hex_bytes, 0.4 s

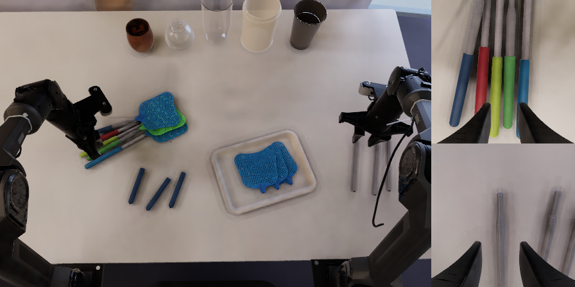R 375 811 341, -3 99 -13, 98 0 -22, 32. L -294 796 331, 14 99 2, 54 -6 -84, 25. Camera 858, 0 93 38, 100 0 0

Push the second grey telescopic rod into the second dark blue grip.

800800800800800800AB679CCCA8899E59732A6B30
